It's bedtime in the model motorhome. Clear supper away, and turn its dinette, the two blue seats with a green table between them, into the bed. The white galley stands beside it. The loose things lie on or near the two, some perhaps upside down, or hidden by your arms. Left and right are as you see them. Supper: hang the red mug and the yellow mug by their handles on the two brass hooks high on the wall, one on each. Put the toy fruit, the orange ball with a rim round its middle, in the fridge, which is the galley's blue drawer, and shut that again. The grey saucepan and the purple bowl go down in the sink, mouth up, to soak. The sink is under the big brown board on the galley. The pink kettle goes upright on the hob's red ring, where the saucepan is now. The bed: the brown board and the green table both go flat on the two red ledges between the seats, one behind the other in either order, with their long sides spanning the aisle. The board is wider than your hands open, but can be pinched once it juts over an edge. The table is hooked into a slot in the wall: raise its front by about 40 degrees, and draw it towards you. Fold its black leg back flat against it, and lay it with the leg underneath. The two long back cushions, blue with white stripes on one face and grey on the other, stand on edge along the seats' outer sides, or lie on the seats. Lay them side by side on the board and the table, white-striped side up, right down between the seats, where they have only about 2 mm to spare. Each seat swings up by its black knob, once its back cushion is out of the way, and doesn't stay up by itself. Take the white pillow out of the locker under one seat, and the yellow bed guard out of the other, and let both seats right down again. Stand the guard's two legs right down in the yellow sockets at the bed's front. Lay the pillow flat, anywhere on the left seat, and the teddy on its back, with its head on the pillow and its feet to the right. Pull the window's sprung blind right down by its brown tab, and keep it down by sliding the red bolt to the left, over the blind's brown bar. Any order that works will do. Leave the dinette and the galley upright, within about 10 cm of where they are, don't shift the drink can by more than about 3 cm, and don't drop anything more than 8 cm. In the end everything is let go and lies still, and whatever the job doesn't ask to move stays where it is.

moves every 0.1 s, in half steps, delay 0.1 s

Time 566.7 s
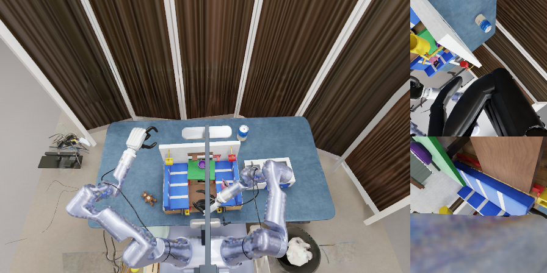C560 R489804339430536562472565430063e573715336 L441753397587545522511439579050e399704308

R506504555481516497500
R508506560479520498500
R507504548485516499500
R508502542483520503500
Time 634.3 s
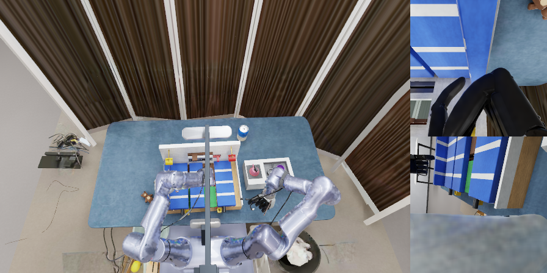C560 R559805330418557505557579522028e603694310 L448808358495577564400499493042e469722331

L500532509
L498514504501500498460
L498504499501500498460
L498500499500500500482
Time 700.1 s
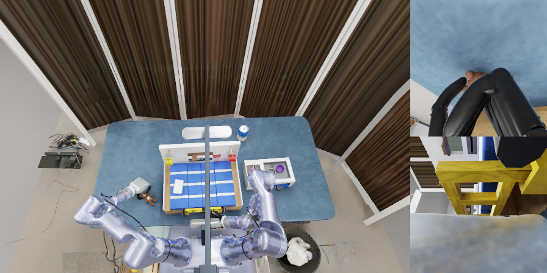C560 R499822325429500570500600500052e563735337 L413843352525589461554521582032e395728307

L499500502500500500475
L499500502500500500475
L500500500500500500475
L500470500
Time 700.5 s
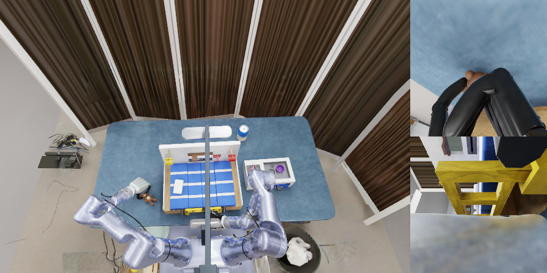C560 R499822325429500570500600500052e563735337 L413843352525589461554521582030e395727307

L500440500
L496454503
L497486501
hold
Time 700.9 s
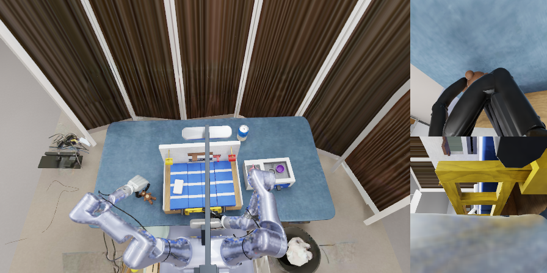C560 R499822325429500570500600500052e563735337 L413835352525589461554521582030e394721306

hold
hold
R500502500500500500522 L505472498503494504490
R500502500500500500522 L513442500504488506490
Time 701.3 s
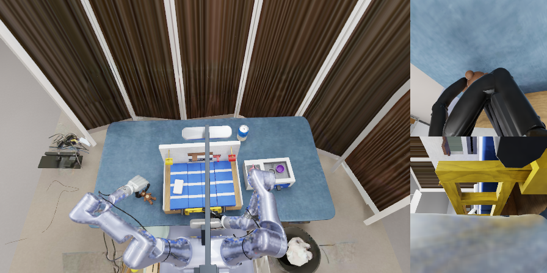C560 R499822325429500570500600500052e563735337 L413834352524589461553521582030e394719306

R500502500500500500516 L520424501505482503490
R502500501500500500506 L512454499502488501490
R510500494 L511456496502488501490
R516500486 L513442497504486506490
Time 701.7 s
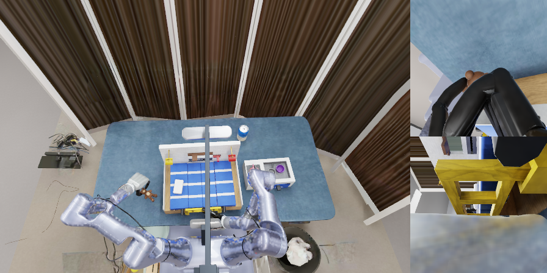C560 R499822324429500570500600501060e563735337 L416823352524591466545521587030e393708302

R521500481 L521426502505482503490
R513500488 L515454501502488501490
R513500488 L523458503502490501490
R516500486 L536450500501486503490
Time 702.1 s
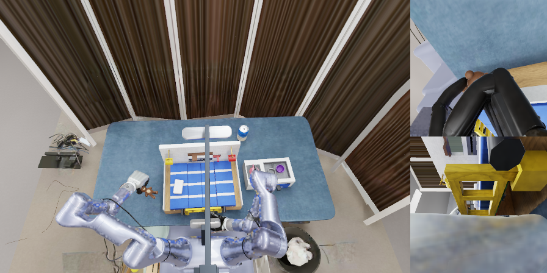C560 R502822322429500570500600501060e566737336 L419812351524592470536520591030e396698300

R521502481 L546440503500484500490
R513500488 L558468505496486496490
R504498496 L569494505493490492490
L577506503491494491490
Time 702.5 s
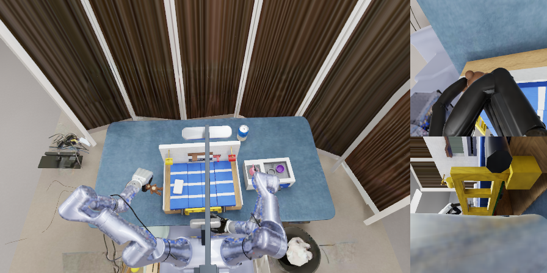C560 R505823319429500570500600500060e568739335 L428805352527592471527522594030e403691304

L576508505494492495490
L577510507495490497490
L577512507494488499490
L577504512500484504490
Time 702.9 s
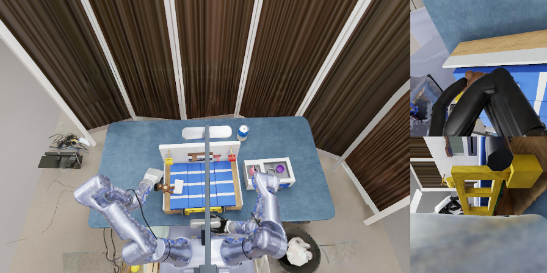C560 R505822319428500570500600500060e568739335 L442807353532589469520526594031e413693316

L579496513504480511490
L567494509504486511490
L565490513507484513490
L566486520509474518490
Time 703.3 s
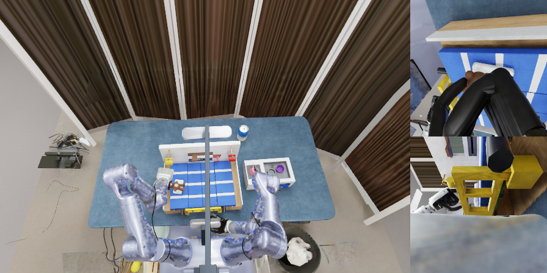C560 R505822319429500570500600500061e568739335 L456806355530592474504525597031e433695327

L567504514508482515490
L554524509506488510490
L525536499502494505490
L514538498
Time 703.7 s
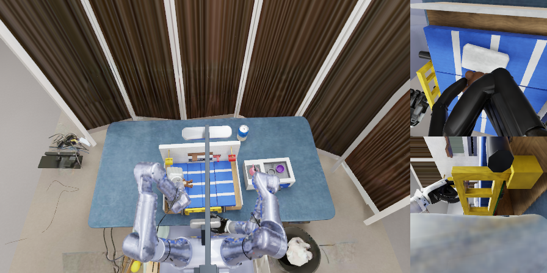C560 R505822319429500570500600500061e568739335 L466808358524595482490521597031e454701331

L504530497
L501522498
L499512502500498500522
L499504502500498500522
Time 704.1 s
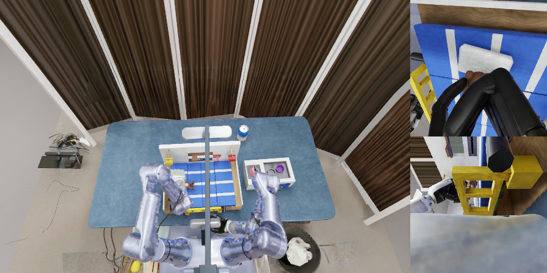C560 R505822319429500570500600500061e568739335 L467813357524595482490521597031e457706332

L499500502500500500516
L500500500500500500505
hold
hold
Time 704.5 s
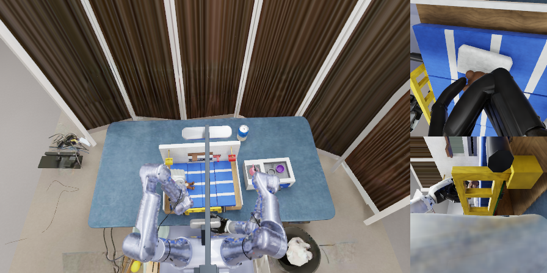C560 R505822319429500570500600500061e568739335 L467814357524596482489521597039e457706332

hold
L497488501
L496476503
L498472504
L502484501
L502488501
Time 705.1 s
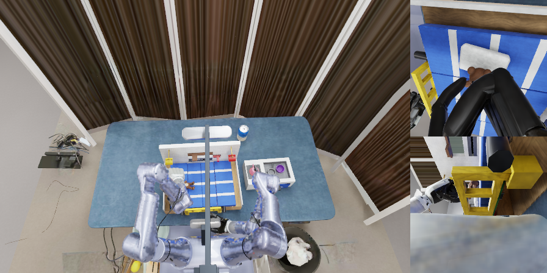C560 R505822319429500570500600500061e568739335 L466810358524596482489521597039e456703332

L500486500
L501484503
L502484501
L502484501
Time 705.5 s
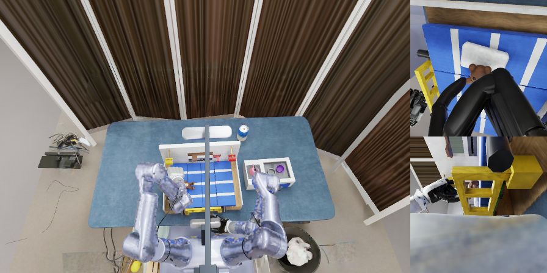C560 R505822319429500570500600500061e568739335 L466807358524596482489521597039e455700331

L500486500
L500492500
hold
hold
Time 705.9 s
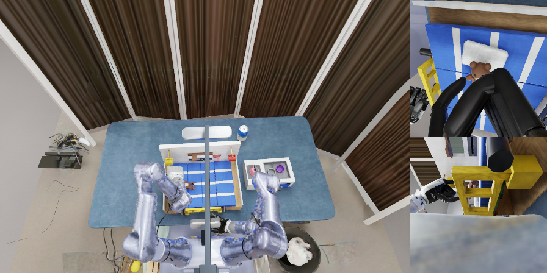C560 R505822319429500570500600500061e568739335 L466805358524596483489521597039e454698330

hold
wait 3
R513496497490498506473 L516476504500500509468
R522490496480498512473 L533450505502502519468
R530490495479496512489 L548436515504502520489
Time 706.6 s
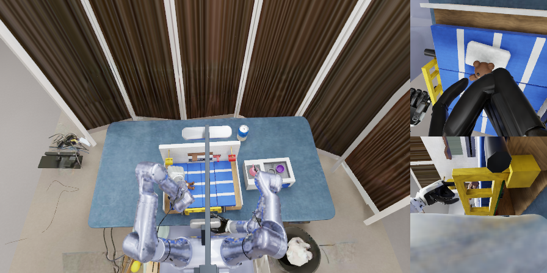C560 R507822319429501570496600495046e572736335 L467802357518596481488521597019e457696329

R529488492479496512500 L546438516501506521500
R530488493479496512500 L546438519502508519500
R526488493480496512500 L541444516501508516500
R531486491478494513500 L532454521497518510500
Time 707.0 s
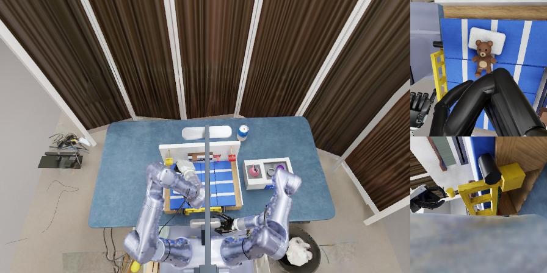C560 R513819318429507570487596477038e586727332 L476790360501598480491520598011e465690324

R538482490473492518500 L525458526494528508500
R538478492475488519500e469472518 L518468527492530503500
R533472488471486521500e453486526 L513478527491530500500
R521468493471488521500 L505486525489532499500
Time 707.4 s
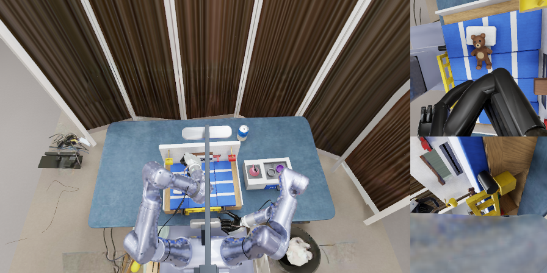C560 R521816318428514568476587457038e590722330 L481782364490596475510526596011e462685322

R516468499470490521500 L505488525488532496500
R509464509469490522500 L501492525492532498500
R504462515468490520500 L503494526495532497500
R493458523468492520500 L504500524498532499500
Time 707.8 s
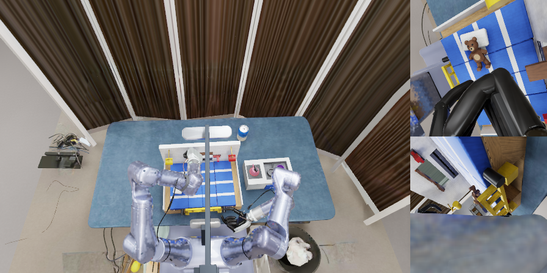C560 R525810320423519561467570436038e584724333 L482780369483595472534532588011e451683322

R485456530470492521500 L502502528503532499500
R479454541469494522500 L500508527510534503500
R476454548469496522500 L500512527513530504500
R485472526484498514500 L498510513507518504500
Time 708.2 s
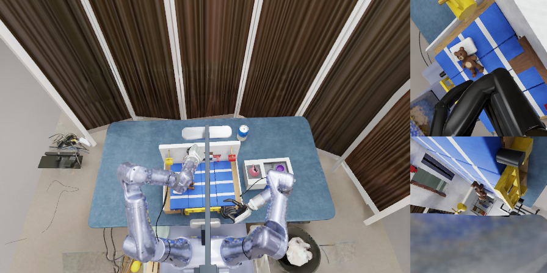C560 R523801328418522553462547421038e580731334 L483780375476595482554528579011e443684322

R488480532487506513500 L499512511510514503500
R490482555478512513500 L500514518518520505500
R488482546487510513500 L498516513513516504500
R491492545489516513500 L496518512516514504500
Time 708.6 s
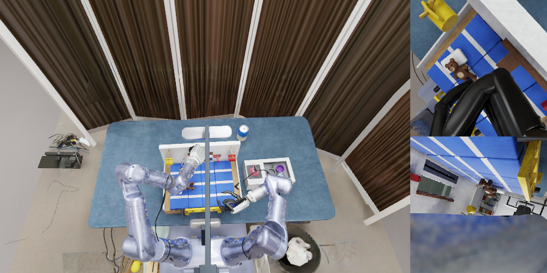C560 R521797337419522554454532417038e581740332 L484782379472596495564522573011e440688325

R495502560486526511500 L499518520523516503500
R495498545493520510500 L497518510516512504500
R498502544494522508500 L497520510516512504500
R499508560490532506500 L502520519524516505500
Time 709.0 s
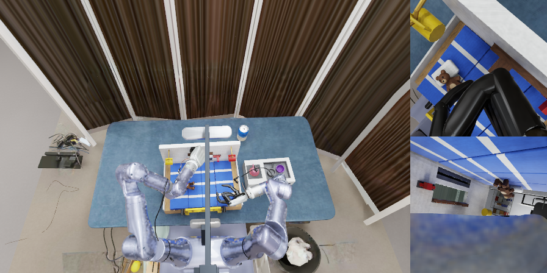C560 R520797347426522563441523423038e583746329 L485784382471595511571514569011e438696329

R498506544494522504500 L497520510514510503500
R500506545493522505500e513516487 L498520508514512503500
R500510563490530506500e513520482 L501518521525516504500
R499508542496522504500 L496520512516510504500
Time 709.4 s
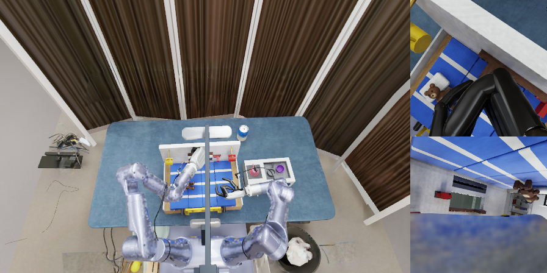C560 R521798358438525575426515434038e585749326 L486787385471591528578506562011e436705332

R498506544496522504500 L496530509513508502500
R499510560490530506500 L499540515517512502500
R500506545493522505500 L496536507510506503500
R499506542493522505500 L496536500
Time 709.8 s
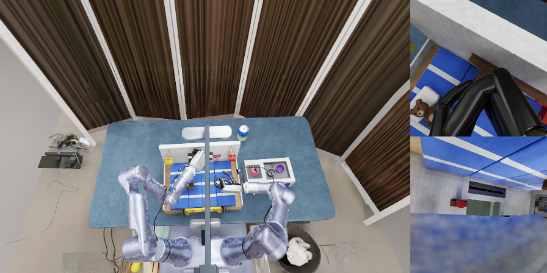C560 R521800368452527583415510448038e586751324 L486793387472587540583501556011e435716334

R499510560490532506500 L499542502
R500508545493522505500 L496536498
R499508538494518504500 L496532498
R499508547493522505500 L498534499
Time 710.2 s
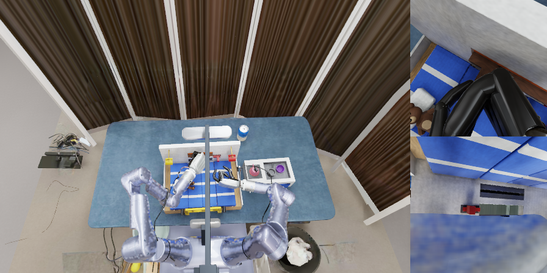C560 R521801377465531588408504462038e586752324 L486799388472587542583500556011e436723334

R497506546493522505500 L498536499
R496504530496514503500 L498524499
R493504523497506501500 L498514499
R491506522 L498510499
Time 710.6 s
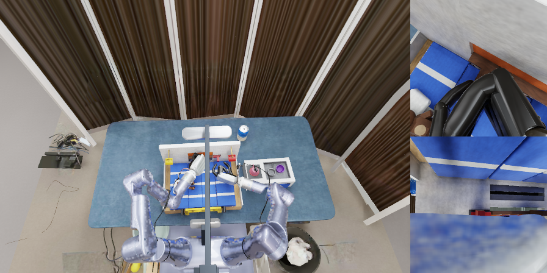C560 R522803385475534591404501473038e585753324 L486804388472587542583500556011e437727334

R492504521 L498510499
R492504516502502501500 L499510497
R493502514 L499508497
R491504513 L499508497
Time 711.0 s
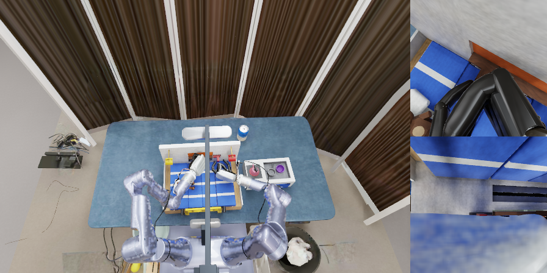C560 R521804388476534591403501474038e582756323 L486805388472587542583500556011e437728334

R493502514499502502500 L498508499
R493502514 L498508499
R493500510 L499508497
R494498504 L497506496
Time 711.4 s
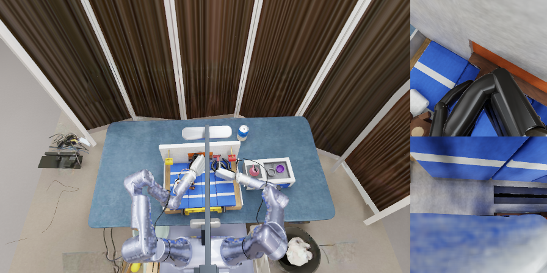C560 R520805391477535591403500475038e580758323 L486806388472587542583500556011e437728334

R496498500 L499504497
L498504499
L499504497
L499504497
L498504499
L498504499
L498504499
R489500499
R480500499
R476500499
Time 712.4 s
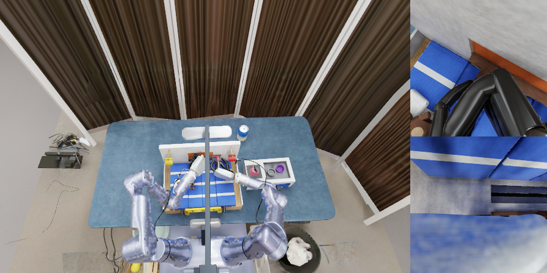C560 R518805391477534591403500475038e580758323 L486806388472586542583500556011e437729334

R479500501
R480500499
R479500498
R487498500
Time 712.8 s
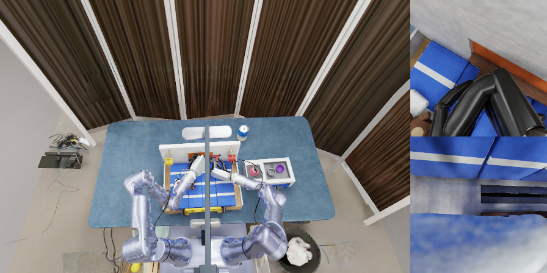C560 R514805391477534591403500476038e578757324 L486806388472586542583500556011e437729334

hold
R510492485 L497488483
R519486467 L497474470
R522486457498500499533 L486464462501500498540
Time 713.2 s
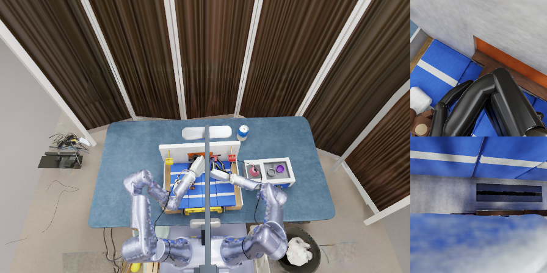C560 R513804388477533591403500475038e579755325 L485805385472587541583501556011e436728334

R519488458498500499533 L478458464503500499540
R515490465498500499516 L473466469502500501539
R512496481498502499506 L485478486503500499525
R507496481 L487482489503500499512
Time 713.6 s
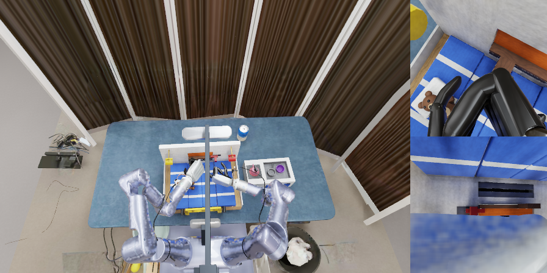C560 R516801381477534591403500475062e585749326 L482799378472587541583501555058e433724333

R507492477 L485480486
R507492477 L485480486
R507496481 L487484491
R505498485 L490486493
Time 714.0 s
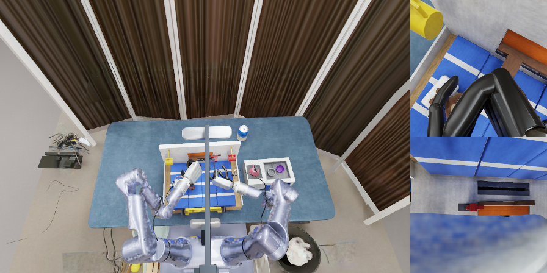C560 R516799377477534591403500476063e588746326 L479797374472587541583501555062e431723333

R506498487 L491486496
R507498486 L492486494
R507498486 L492484494
R504498487 L491486496
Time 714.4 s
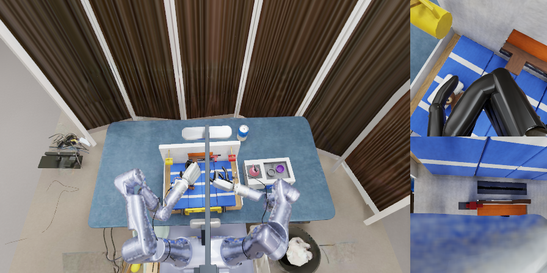C560 R516798374477534591403500476063e589745326 L477795372472587541583501555063e430722333

R505500494 L494490499
R505502498 L496492503
R504502500 L500494504
R504502500 L500494504
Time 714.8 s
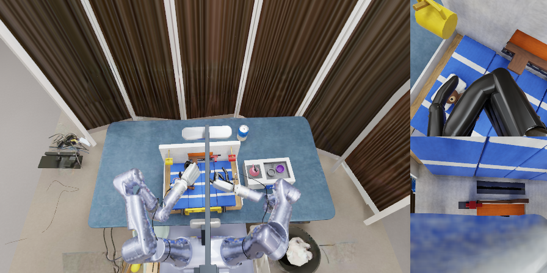C560 R517798373477534591403500476063e589745326 L477795371472587541583501555063e429722332

R504502500 L500494504
R504502500 L500494504
L501494503
L501496503
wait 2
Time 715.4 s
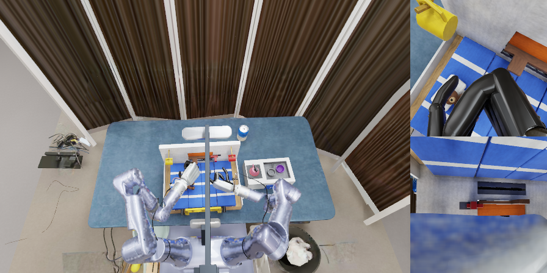C560 R517798373477534591403500476063e590745326 L476794372472587541583500555063e429722332

hold
hold
hold
hold
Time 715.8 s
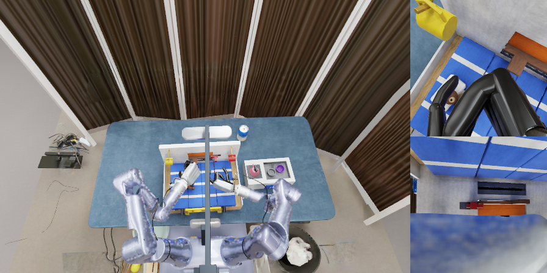C560 R517798373478534591403500476063e590745326 L477794372472587542583500555063e429722332

hold
hold
hold
hold
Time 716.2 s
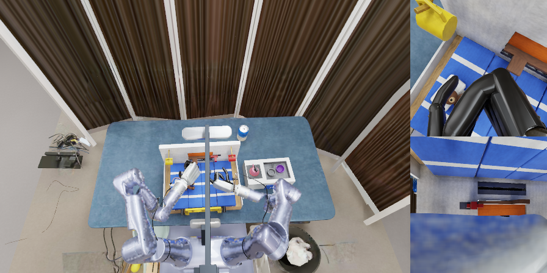C560 R517798373478534591403500476063e590745326 L477794372472587542583500555063e429722332

hold
hold
hold
hold
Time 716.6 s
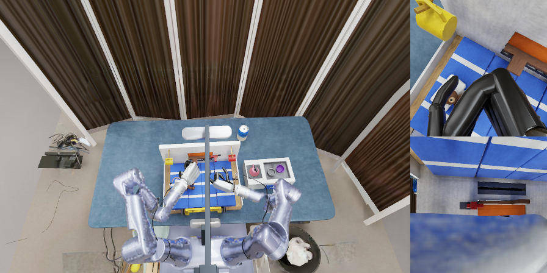C560 R517798373478534591403500476063e590745326 L477794372472587542583500555063e429722332

done
